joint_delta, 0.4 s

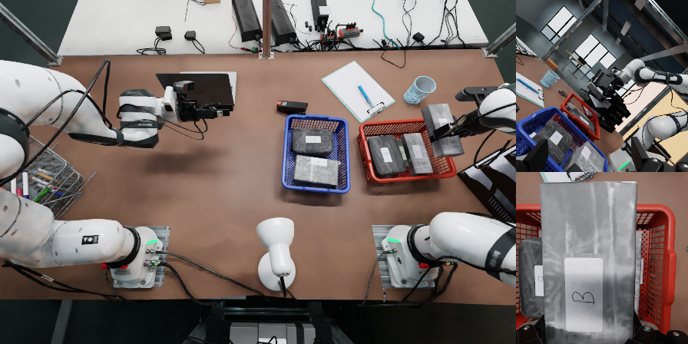R joints -14 -31 -3 -159 6 129 -25, 347 -606 221, 6 9 -99, 9 -99 -9, 78. L joints 5 10 -21 -138 -101 101 104, 434 137 289, -1 -100 0, -70 0 71, 88. Camera -11 34 933, 32 2 -95, 0 -100 -2

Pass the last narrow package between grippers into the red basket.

R452618549499405610570460 L500500500500500500500501
